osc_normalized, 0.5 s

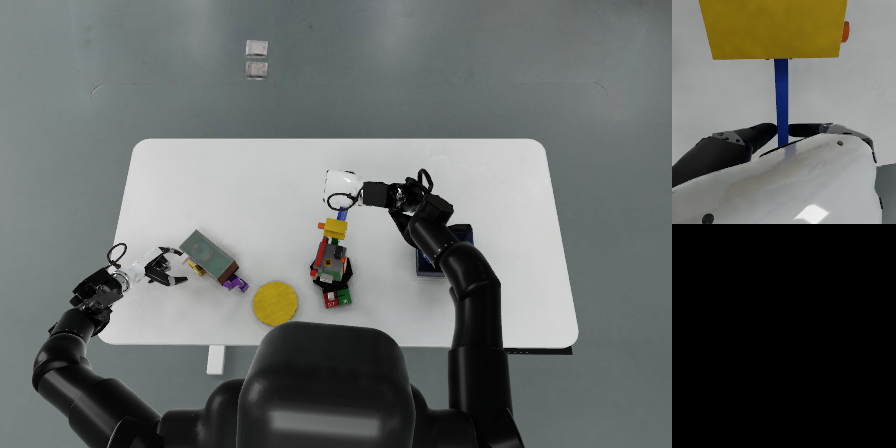R 549 -52 131, 20 -4 -98, 28 96 1, 7, tips -20 121 198, -21 156 219, -32 110 174, -53 115 167, -72 125 156. L 409 358 48, 5 -88 -46, 90 24 -36, 71, tips 29 100 189, 29 202 196, 39 126 149, 60 131 142, 82 135 135. Camera 15 -40 1221, 40 1 -92, -2 -100 -2

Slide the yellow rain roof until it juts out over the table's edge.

[0.000, 0.000, 0.000, 0.000, 0.000, 0.000, 1.00, 0.000, 0.000, 0.000, 0.000, 0.000, 0.000, 0.000, 0.000, 0.000, 0.000, 0.000, 0.000, 0.000, 0.000, 0.000, 0.032, -0.017, 0.001, 0.000, 0.004, -0.023, -0.81, 0.000, 0.000, 0.000, 0.000, 0.000, 0.000, 0.000, 0.000, 0.000, 0.000, 0.000, 0.000, 0.000, 0.000, 0.000]
